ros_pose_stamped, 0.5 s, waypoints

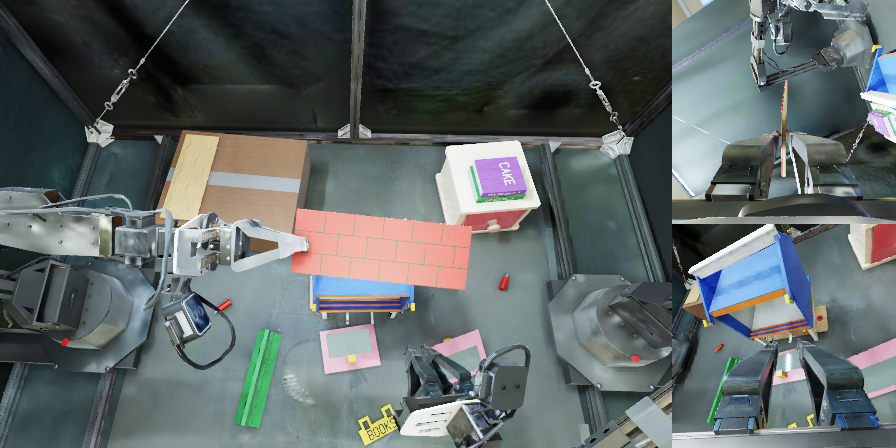R -71 -99 187, 83 32 -46, 11 -90 -43, 16. L 13 61 374, -6 -100 -3, 46 0 -89, 4. Camera -154 8 792, 42 3 -91, 3 -100 -1
right_pose: {position: {x: -0.0708, y: -0.0991, z: 0.1865}, orientation: {x: -0.851, y: 0.060, z: -0.473, w: 0.220}}
right_gripper: {position: 0.0162}
left_pose: {position: {x: 0.0130, y: 0.0606, z: 0.3742}, orientation: {x: 0.189, y: 0.691, z: -0.683, w: 0.142}}
left_gripper: {position: 0.0035}

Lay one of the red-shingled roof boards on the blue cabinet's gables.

right_pose: {position: {x: -0.0700, y: -0.1002, z: 0.1824}, orientation: {x: -0.847, y: 0.055, z: -0.482, w: 0.215}}
right_gripper: {position: 0.0159}
left_pose: {position: {x: 0.0093, y: 0.0778, z: 0.3430}, orientation: {x: 0.264, y: 0.565, z: -0.717, w: 0.311}}
left_gripper: {position: 0.0000}
